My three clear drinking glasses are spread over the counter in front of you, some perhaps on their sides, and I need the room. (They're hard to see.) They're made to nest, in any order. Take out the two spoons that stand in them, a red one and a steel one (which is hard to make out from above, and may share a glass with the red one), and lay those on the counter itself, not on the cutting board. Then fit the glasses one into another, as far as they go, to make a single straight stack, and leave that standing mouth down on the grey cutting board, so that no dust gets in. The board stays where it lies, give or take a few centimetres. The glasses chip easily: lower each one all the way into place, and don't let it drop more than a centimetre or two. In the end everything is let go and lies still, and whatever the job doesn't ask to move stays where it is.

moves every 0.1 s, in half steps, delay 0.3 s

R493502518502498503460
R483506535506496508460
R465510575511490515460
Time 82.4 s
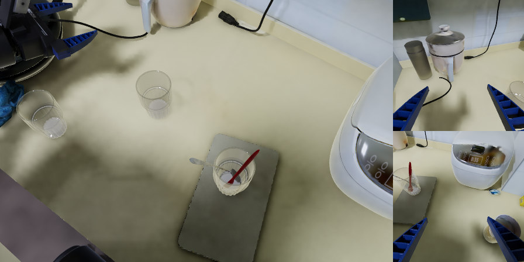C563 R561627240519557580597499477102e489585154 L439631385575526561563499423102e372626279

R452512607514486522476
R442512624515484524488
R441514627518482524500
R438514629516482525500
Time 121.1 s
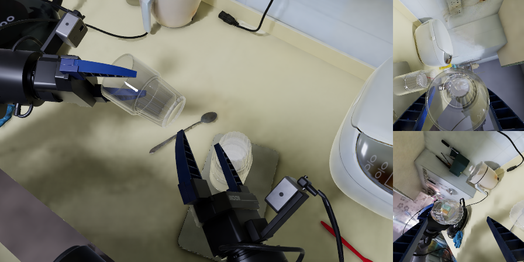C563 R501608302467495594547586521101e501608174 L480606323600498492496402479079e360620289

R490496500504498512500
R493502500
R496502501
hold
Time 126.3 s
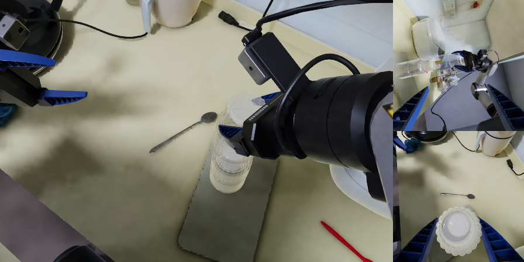C563 R517608312458577549576500565066e552568216 L451605325599491491490401486102e350614275

R501496504
R500496503
R500496503
hold
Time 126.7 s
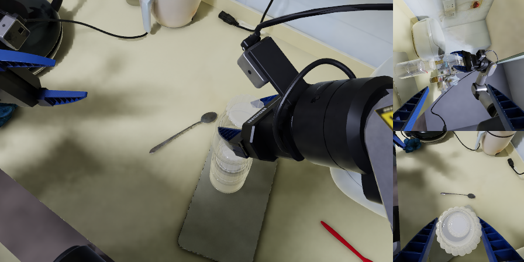C563 R517609312458577549576500565066e552567215 L451605325599491491490401486102e350614275

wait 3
R500508500
R500518500500498497490
R499536498501494494490
R494548499501492494490
R493550498502492496490
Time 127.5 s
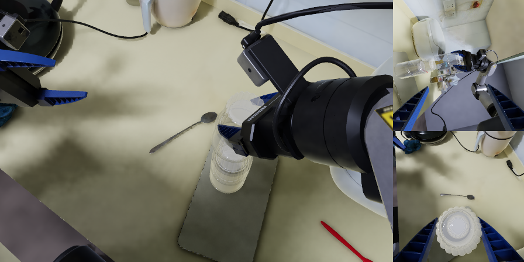C563 R518610312459576550576499565066e552568215 L451605325599491491490401486102e350614275

R493546498502492496490
R496540498
R496534498
R499524498
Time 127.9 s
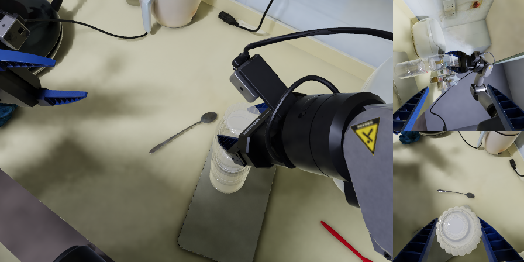C563 R517618313459577549572494569066e551571214 L451605325599491491490401486102e350614275

R499518498
R499510498
R499506498
hold
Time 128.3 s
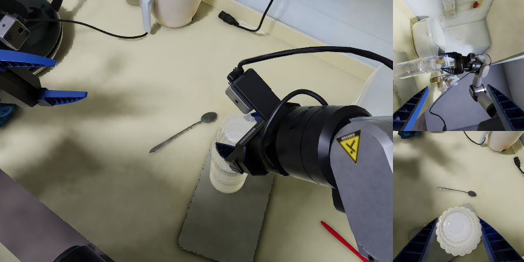C563 R517623312459577548571494570066e551573214 L451605325599491491490401486102e350614275

hold
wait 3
R500502500500500500531
R500502500500500500531
R505492494500500500524
